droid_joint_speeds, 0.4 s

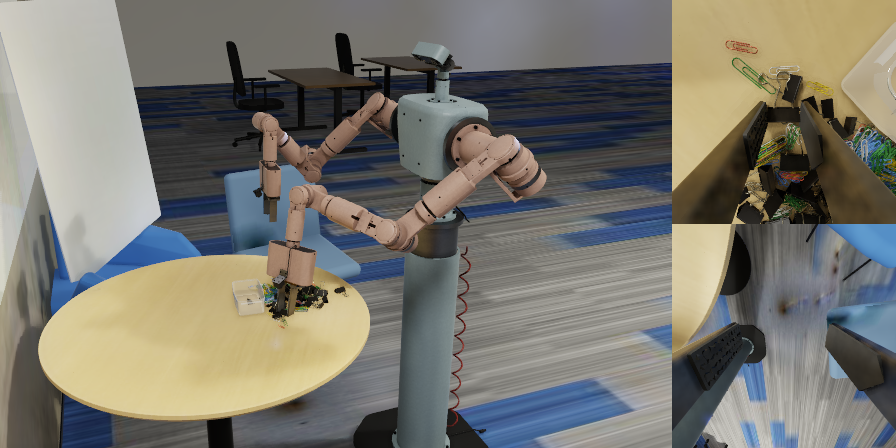R joints -53 64 90 -104 31 138 10, 430 -425 110, 3 -1 -100, -3 -100 1, 82. L joints -134 -108 149 -61 -17 99 -93, 534 124 19, 18 11 -98, 57 -82 1, 31. Camera 956 1671 856, -33 -88 -34, -94 35 0

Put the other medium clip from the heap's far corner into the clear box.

[0.00, 0.00, 0.00, 0.00, 0.00, 0.00, 0.00, 0.00, -0.06, 0.03, 0.01, -0.23, -0.06, 0.13, 0.17, 0.70]
